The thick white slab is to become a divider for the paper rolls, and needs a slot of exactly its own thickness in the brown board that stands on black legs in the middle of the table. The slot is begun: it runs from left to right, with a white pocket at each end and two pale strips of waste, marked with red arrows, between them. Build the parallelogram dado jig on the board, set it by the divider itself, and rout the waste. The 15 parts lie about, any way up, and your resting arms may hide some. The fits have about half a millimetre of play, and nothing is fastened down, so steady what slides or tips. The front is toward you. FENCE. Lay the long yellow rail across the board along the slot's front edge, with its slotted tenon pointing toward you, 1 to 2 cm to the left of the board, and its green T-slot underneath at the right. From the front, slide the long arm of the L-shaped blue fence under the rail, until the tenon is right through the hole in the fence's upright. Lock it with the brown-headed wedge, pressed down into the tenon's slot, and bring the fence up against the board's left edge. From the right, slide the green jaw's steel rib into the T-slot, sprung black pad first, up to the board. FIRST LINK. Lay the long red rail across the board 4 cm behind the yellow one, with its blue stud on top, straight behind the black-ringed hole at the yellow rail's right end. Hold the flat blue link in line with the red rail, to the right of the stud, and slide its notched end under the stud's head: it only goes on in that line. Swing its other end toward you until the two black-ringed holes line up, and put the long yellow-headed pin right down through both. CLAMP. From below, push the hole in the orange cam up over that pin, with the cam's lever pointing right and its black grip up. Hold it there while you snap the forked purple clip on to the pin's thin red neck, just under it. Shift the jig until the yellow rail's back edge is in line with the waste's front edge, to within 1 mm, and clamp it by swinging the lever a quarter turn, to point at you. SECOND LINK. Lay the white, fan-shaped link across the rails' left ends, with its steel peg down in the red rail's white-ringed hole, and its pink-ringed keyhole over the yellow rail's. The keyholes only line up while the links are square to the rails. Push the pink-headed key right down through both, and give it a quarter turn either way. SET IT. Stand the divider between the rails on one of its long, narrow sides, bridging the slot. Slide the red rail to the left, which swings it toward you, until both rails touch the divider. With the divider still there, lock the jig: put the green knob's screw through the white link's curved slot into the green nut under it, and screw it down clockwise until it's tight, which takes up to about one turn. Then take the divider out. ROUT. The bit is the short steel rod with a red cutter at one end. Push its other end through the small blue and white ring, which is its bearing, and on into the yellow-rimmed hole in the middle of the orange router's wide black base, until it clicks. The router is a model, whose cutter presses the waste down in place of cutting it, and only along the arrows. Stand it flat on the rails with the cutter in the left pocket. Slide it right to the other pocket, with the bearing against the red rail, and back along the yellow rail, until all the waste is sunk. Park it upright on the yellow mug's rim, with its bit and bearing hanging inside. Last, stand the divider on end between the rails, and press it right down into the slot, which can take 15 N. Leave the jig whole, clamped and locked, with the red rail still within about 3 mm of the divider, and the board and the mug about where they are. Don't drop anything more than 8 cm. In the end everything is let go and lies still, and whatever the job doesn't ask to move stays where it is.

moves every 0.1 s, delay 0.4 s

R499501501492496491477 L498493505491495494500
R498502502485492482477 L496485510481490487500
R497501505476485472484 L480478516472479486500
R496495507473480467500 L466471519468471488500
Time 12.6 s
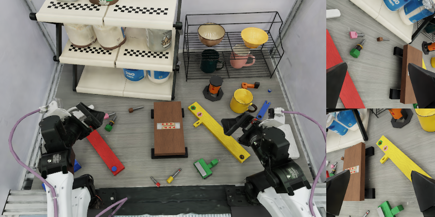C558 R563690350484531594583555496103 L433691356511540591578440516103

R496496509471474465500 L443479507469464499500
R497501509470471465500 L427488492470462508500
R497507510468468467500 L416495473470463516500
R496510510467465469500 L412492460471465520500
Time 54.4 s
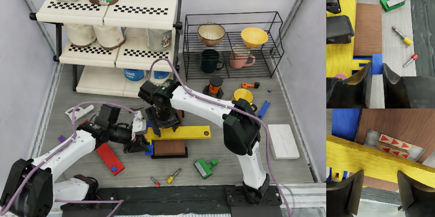C558 R500716355497599516592497538056 L486712336589546497503487401016

R505515497497500496500 L500504500499500496490
R505515497497500496500 L500504500500500497490
R505515497497500496500 L500503502502500497490
R505515497497500496500 L500502504503500497490
R505515497497500496500 L500502507504501497490
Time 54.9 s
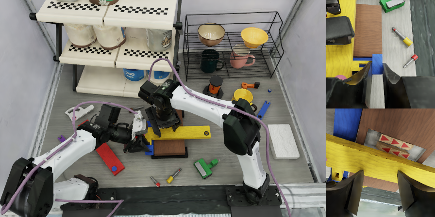C558 R500716355497599516592497538056 L486712336589545496503487401016

R505515497497500496500 L500502509506501497490
R505515497497500496500 L499502511507501497490
R505515497497500496500 L500501512507502497490
R505515497497500496500 L500500512507501497490
R505515497497500496500 L500500512507501498490
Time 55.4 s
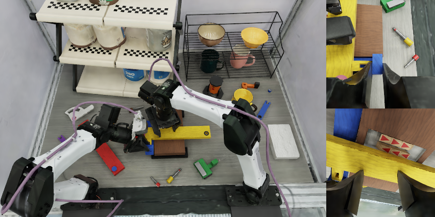C558 R500716355497599516592497538056 L486712336589545497503487401016

R505515497497500496500 L500500512508500499490
R505515497497500496500 L500500512507500499490
R505515497497500496500 L500500512507500499490
R505515497497500496500 L500500512507500499490
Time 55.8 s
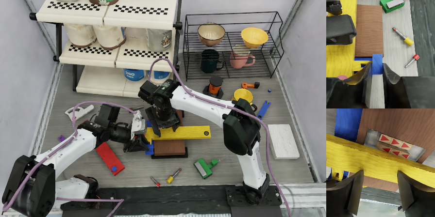C558 R500716355497599516592497538056 L486712337590544496501487401016

R505515497497500496500 L500500512507500499490
R505515497497500496500 L500500512507499499490
R505515497497500496500 L500500512507499499490
R505515497497500496500 L501500512507499499490
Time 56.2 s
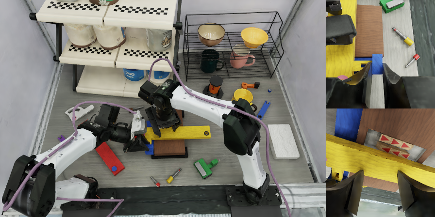C558 R500716355497599516592497538056 L486712337590544495501488401016

R505515497497500496500 L501500512507499499490
R505515497497500496500 L501500511507499499490
R505515497497500496500 L500500512507499500490
R505515497497500496500 L500500507507499500490
R505515497497500496500 L500500503508499500490
R505515497497500496500 L500500503508499500490
R505515497497500496500 L499500506508499500490
R505515497497500496500 L499500507505499499490
R505515497497500496500 L499500506503499499490
R505515497497500496500 L500500508
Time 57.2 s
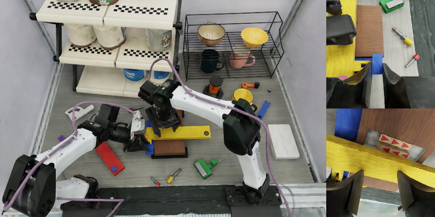C558 R500716355497599516592497538056 L486712337590543496501489401016

R505515497497500496500 L500500509
R505515497497500496500 L500500509
R505515497497500496500 L500500508
R505515497497500496500 L500500508
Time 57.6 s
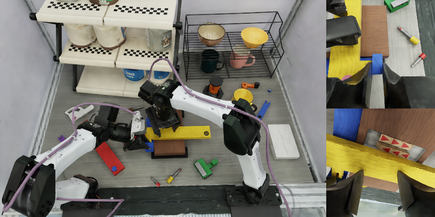C558 R500716355497599516592497538056 L486712339590544498501494400016

R505515497497500496500 L500500508
R505515497497500496500 L500500508
R505515497497500496500 L500500508
R505515497497500496500 L500500508
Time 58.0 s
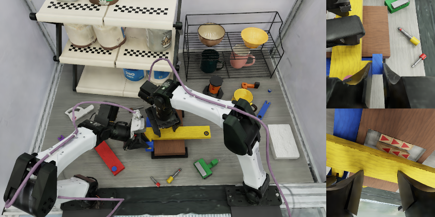C558 R500716355497599516592497538056 L486712340590543497501493400016

R505515497497500496500 L500500508503499500490
R505515497497500496500 L500500508503499500490
R505515497497500496500 L500500508503499500490
R505515497497500496500 L500500508503499500490
R505515497497500496500 L500500508503499500490
R505515497497500496500 L500500508503499500490
R505515497497500496500 L500500508503499500490
R505515497497500496500 L500500505502499500517
R505515497497500496500 L500500502501500500517
R505515497497500496500 L500500501500500500516
R505515497497500496500 L499501498
R505515497497500496500 L498502496496499501500
R505515497497500496500 L498502496496499501500
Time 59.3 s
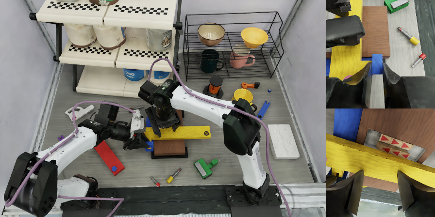C558 R500716355497599516592497538056 L486712340590543497500494400023

R505515497497500496500 L498502496496499501500
R505515497497500496500 L498502495495499501500
R505515497497500496500 L498502496495499501500
R505515497497500496500 L498502496496499501500
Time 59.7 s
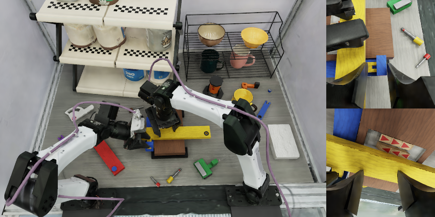C558 R500716355497599516592497538056 L486712341591542498499497400031

R505515497497500496500 L498502496496499501500
R505515497497500496500 L498502496496499501500
R505515497497500496500 L499502497497499501500
R505515497497500496500 L499501498
R505515497497500496500
R505515497497500496500
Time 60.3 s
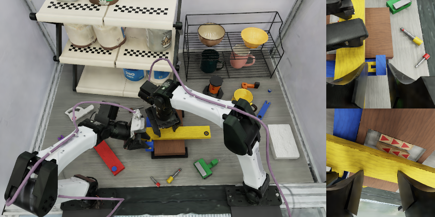C558 R500716355497599516592497538056 L486712341590543498499496400031

R505515497497500496500
R505515497497500496500 L492493503
R505515497497500496500 L484486505502499500500
R505515497497500496500 L479480506503499500500
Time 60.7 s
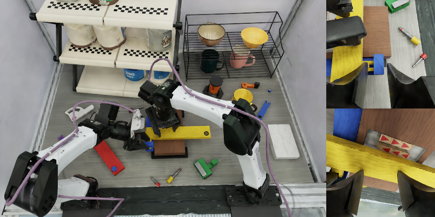C558 R500716355497599516592497538056 L486712340590543497500493400031

R505515497497500496500 L480478502504502499500
R505515497497500496500 L488483500505503498500
R506515497497500496500 L496489495504505497500
R506515497497500496500 L502496489501505497500
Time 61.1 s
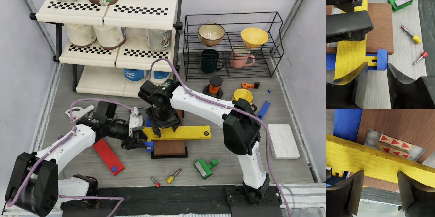C558 R500716355497599516592497538056 L483711342589545499504491400032

R506515497497500496500 L503496491501505497500
R505515497497500496500 L504495492501504496500
R505515496497500496500 L504495493501504496500
R506515497497500496500 L504495494501503497500
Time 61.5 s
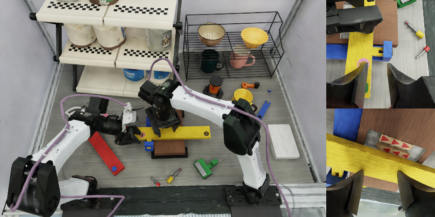C558 R500716355496599516592497538056 L478707344589546502506495400032

R506515497497500496500 L503497496501503498500
R506515497497500496500 L502499497
R505515496497500496500
R506515496497500496500
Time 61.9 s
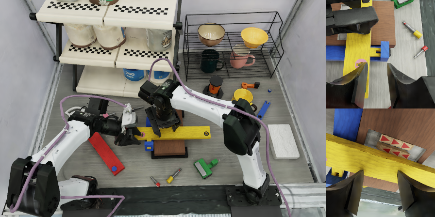C558 R500716355496599516592497538056 L478707343589545501504495400032

R506515497497500496500
R506515497497500496500
R506515497497500496500
R506515496497500496500
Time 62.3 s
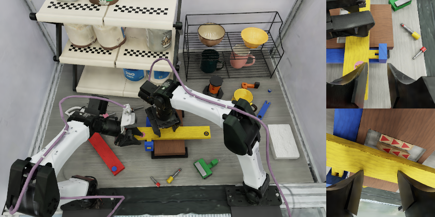C558 R500716355496599516592497538056 L479706342590543500502496400032

R506515497497500496500
R506515497497500496500
R506515497497500496500
R506515497497500496500
R503491499500500499500 L500501500499500500540
R501466502502500503500 L501501499499500500540
R520434507506499509500 L502501503499500509540
R538404514509498516500 L503500508498499518533
R561408517509496517500 L502497515499498530528
R578420521509495516500 L497496520501496539515
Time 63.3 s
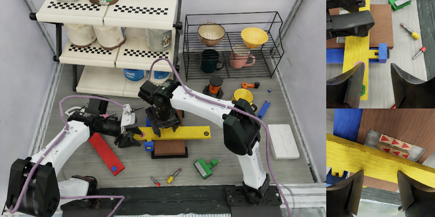C558 R500716355497599516592497538056 L479706342590544500502496400057

R583446515509492512500 L490499518502494542500
R583471504506489508500 L483503515503492542500
R579482495508486507500 L478517509502491533500
R576480491512485509500 L478528506502492523500
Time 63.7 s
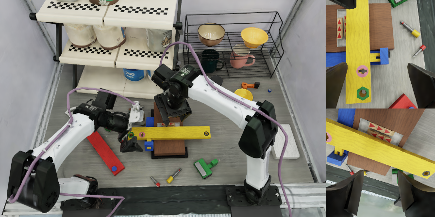C558 R510695360485596522593506537056 L482704344583555496498496400102

R574480485518484509500 L481526504501493515500
R570482483522483509500 L486519504501494509500
R564491480525483506500 L491511505502496506500
R558498480527483503500 L494507505502497504500
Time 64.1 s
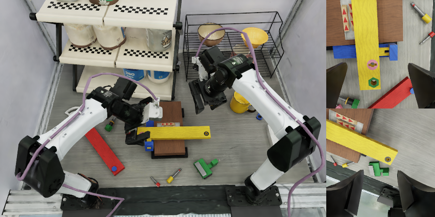C558 R538687363477594527591511539056 L483703348562579498499498400103

R544502482528483500500 L495507504502497503500
R533501485528483498500 L495506504502497503500
R515497495522484498500 L496505504502497503500
R503494503516487499500 L498502504502498501500
